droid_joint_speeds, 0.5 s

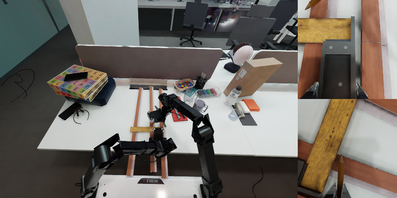R joints 25 130 110 -62 -26 -86, 388 -35 56, -12 45 -89, 93 37 6, 6. L joints -66 118 73 -24 -41 -58, 274 -45 24, 68 2 -73, 2 -100 -1, 38. Camera -59 14 813, 66 0 -76, 2 -100 2

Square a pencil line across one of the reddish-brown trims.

[0.01, -0.01, -0.11, 0.10, 0.01, 0.02, 1.00, 0.00, 0.00, 0.00, 0.01, -0.02, 0.00, 0.80]
